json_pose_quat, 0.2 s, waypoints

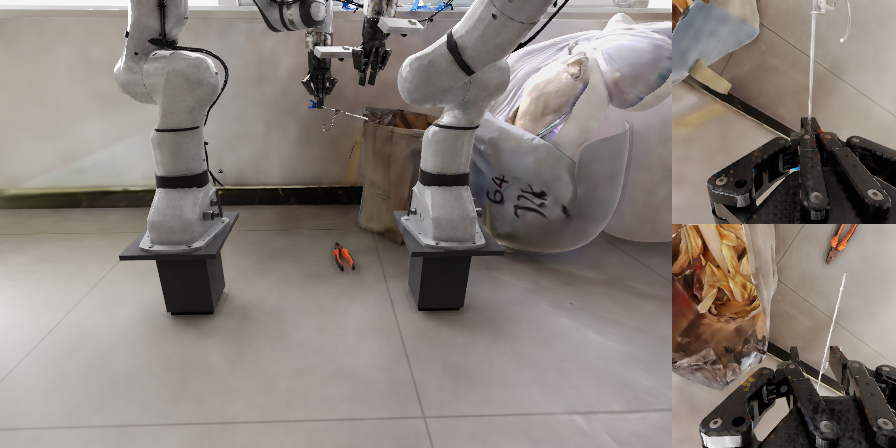R 326 -152 513, 18 13 -98, -62 79 -1, 35. L 467 -11 431, 1 0 -100, -55 83 0, 3. Camera -868 -26 583, 91 -3 -40, -3 -100 0
{"right": {"position": [0.326, -0.152, 0.513], "rotation": [0.107, -0.324, 0.939, 0.033], "gripper": 0.035}, "left": {"position": [0.467, -0.011, 0.431], "rotation": [0.003, -0.288, 0.958, 0.000], "gripper": 0.003}}

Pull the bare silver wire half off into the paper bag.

{"right": {"position": [0.326, -0.137, 0.508], "rotation": [0.097, -0.345, 0.933, 0.038], "gripper": 0.031}, "left": {"position": [0.466, -0.013, 0.466], "rotation": [-0.001, -0.340, 0.941, -0.002], "gripper": 0.000}}
